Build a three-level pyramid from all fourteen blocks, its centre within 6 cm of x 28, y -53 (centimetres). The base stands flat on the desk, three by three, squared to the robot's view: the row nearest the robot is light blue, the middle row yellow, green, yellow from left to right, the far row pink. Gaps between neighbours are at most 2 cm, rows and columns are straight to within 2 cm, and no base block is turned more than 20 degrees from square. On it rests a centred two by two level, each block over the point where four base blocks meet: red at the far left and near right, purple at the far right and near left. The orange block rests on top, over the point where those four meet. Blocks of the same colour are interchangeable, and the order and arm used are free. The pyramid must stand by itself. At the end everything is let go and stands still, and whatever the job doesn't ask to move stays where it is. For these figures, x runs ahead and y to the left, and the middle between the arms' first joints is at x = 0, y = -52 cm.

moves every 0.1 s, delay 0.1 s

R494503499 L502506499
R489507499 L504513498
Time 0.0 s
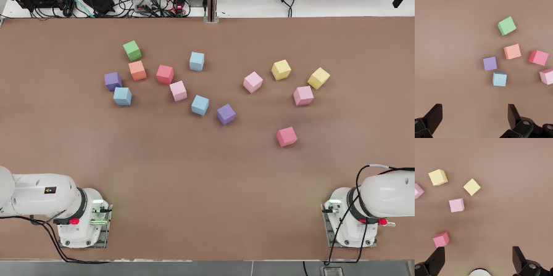C569 R646635403501600492600499501086e639591293 L377644410501600500600499505086e375591291

R472517497500502500500 L510533495
R457525496501504500500 L516550493501502500500
R438535493502505500500 L523571488
R426542489503506500500 L527583481501502500500
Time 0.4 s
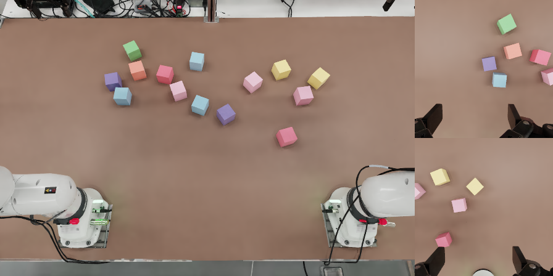C569 R637642404502600491600498499086e638591292 L379656410501600499600499503086e376591291

R420544484503506501500 L529588476501502500500
R419545480503507501500 L529589474
R420544479503507501500 L529587474502501500500
R422543480503507502500 L529586475502501500500
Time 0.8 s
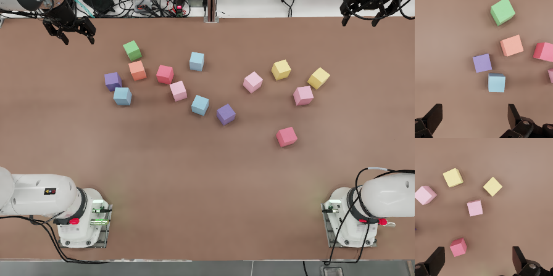C569 R612656402503600492600497494086e635590290 L388685406501600498600499499086e377591290

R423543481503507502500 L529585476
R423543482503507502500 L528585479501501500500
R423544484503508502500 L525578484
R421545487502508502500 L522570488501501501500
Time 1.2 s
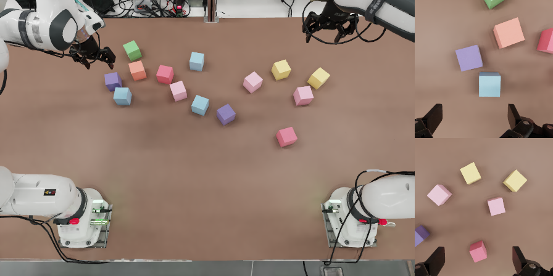C569 R589670397503600495599497489086e631591291 L396711399501600499600499497086e378592293

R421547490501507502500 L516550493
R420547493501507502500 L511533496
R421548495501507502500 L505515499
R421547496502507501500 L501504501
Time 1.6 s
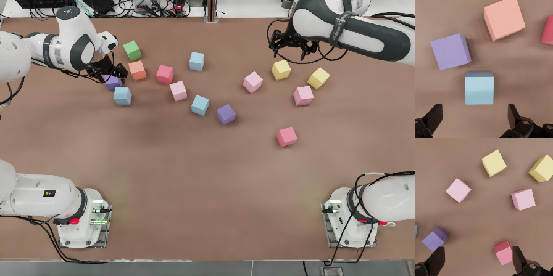C569 R564684393501600495598499482086e626593296 L401725397502600498600498496086e379594300

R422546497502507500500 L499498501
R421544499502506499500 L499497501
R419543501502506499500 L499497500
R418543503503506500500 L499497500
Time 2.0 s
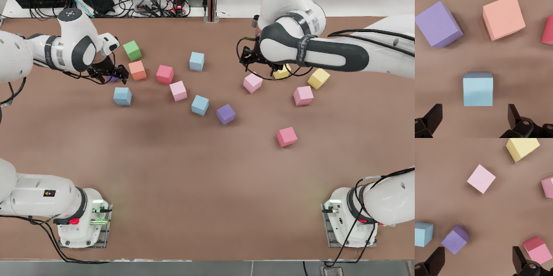C569 R542699388500600496597499476086e618598305 L401726397502600498600498496086e379594300

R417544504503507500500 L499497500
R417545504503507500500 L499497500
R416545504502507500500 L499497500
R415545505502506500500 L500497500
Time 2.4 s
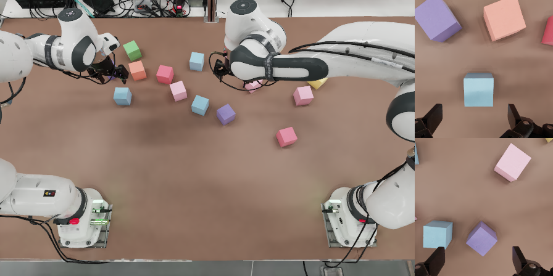C569 R518713385500600497595499470086e606608315 L401725398501600499600499497086e379594300

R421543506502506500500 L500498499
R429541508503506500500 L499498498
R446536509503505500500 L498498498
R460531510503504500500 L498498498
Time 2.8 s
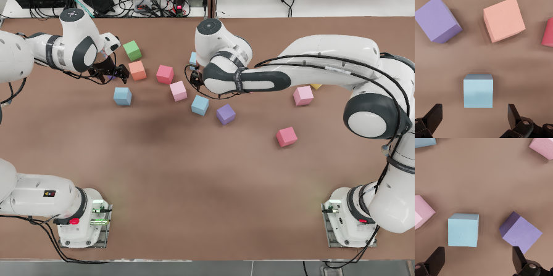C569 R497727383499600498594500466086e594622322 L401725398500600500600500497086e379594300

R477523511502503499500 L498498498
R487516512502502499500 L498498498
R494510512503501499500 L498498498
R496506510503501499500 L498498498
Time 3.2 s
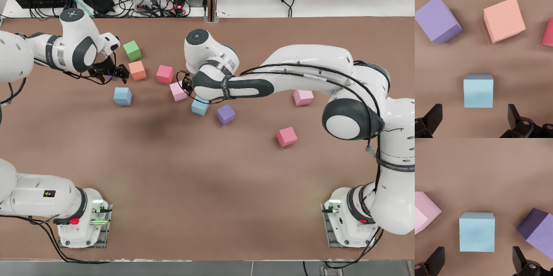C569 R492735384500600497593499464086e589630324 L401725398500600500600500497086e379594300

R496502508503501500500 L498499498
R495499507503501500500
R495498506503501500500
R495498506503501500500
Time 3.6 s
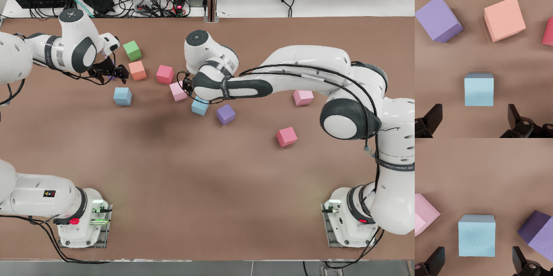C569 R492736384500600497593499464086e588631325 L401725397500600500600500497086e379594299

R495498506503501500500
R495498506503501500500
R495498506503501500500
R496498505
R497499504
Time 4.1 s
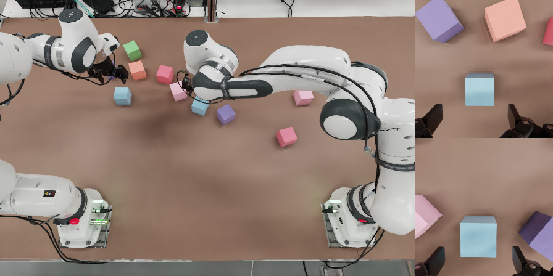C569 R492735385500600499593500464086e588631325 L400725397500600500600500497086e379594299

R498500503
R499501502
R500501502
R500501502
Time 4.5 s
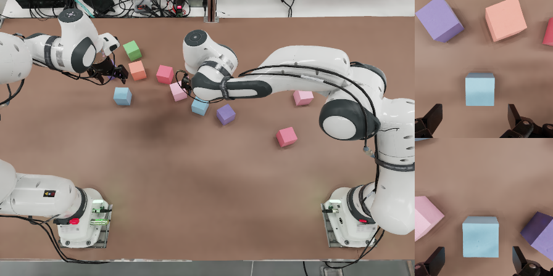C569 R491735386500600500593500464086e587632325 L400725397500600500600500497086e379594299

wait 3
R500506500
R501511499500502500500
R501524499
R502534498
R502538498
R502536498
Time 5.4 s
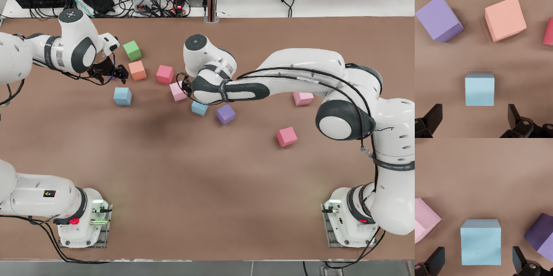C569 R491743386500600500593500462086e586634326 L400725397500600500600500497086e379594299

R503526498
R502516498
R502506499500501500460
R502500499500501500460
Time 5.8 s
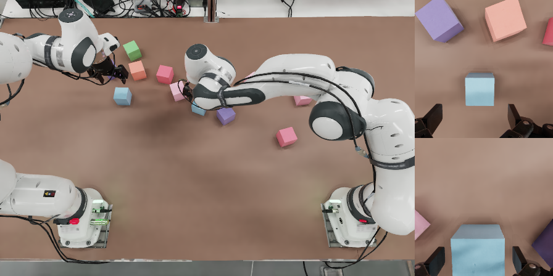C569 R491751385500600499592500462086e585638327 L400725397500600500600500497086e379594299

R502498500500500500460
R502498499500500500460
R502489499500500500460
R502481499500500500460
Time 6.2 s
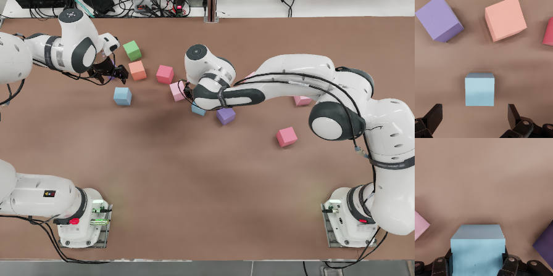C569 R491751386500600499592500462054e585638327 L400725397500600500600500497086e379594299

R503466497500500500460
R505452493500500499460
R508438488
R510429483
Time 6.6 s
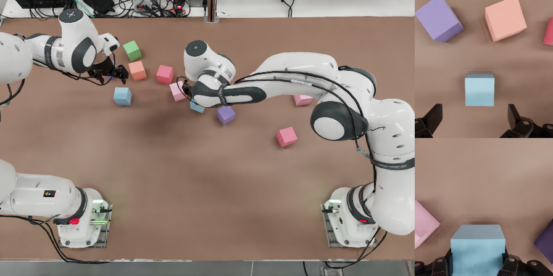C569 R490742387499600502592502462054e586635325 L400725397500600500600500497086e379594299

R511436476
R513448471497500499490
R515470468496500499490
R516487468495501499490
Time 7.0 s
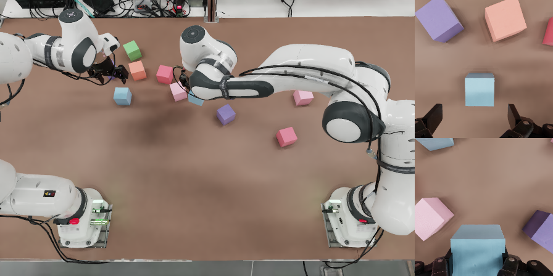C569 R489725385499600504593503463054e588627322 L400725397500600500600500497086e379594299

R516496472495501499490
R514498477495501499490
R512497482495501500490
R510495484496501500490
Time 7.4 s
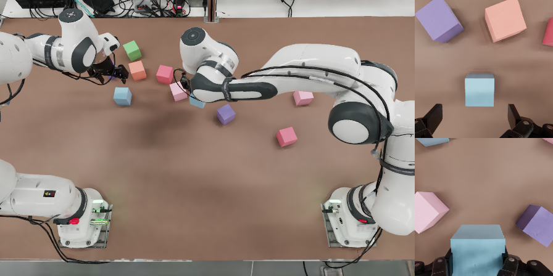C569 R491726382501600503593501462054e589625320 L400725397500600500600500497086e379594299

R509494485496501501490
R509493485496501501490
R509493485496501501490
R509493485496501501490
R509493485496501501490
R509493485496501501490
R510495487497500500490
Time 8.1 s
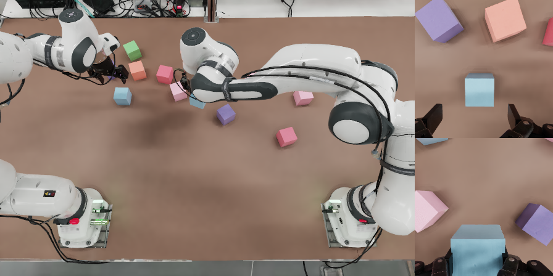C569 R491725381500600502592501462054e590624320 L400725397500600500600500497086e379594299

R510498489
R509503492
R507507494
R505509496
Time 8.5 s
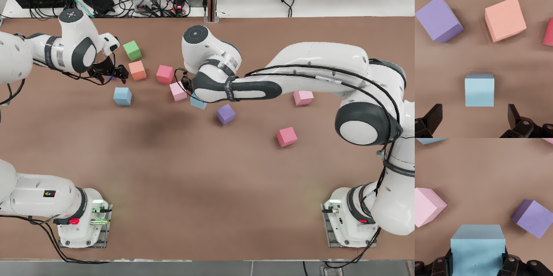C569 R492722379500600502592501461054e591621319 L400725397500600500600500497086e379594299

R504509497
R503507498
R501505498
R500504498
